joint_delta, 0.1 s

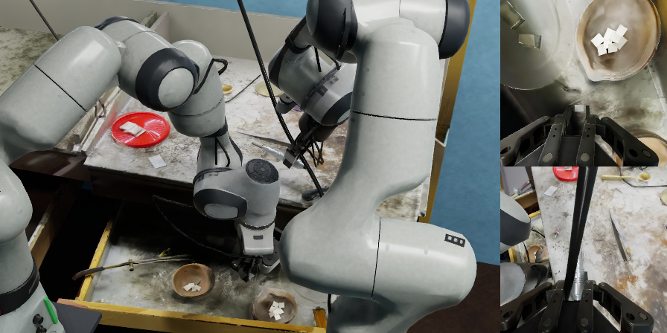R joints 5 28 14 -123 42 159 -94, 570 -76 67, 13 41 -90, 95 -31 0, 25. L joints -35 59 1 -110 43 167 37, 437 -10 -190, 10 11 -99, -92 40 -4, 31. Camera -667 -316 1025, 76 21 -61, 27 -96 0

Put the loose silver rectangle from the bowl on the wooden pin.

R500500500500500500500475 L490505515498499518480501
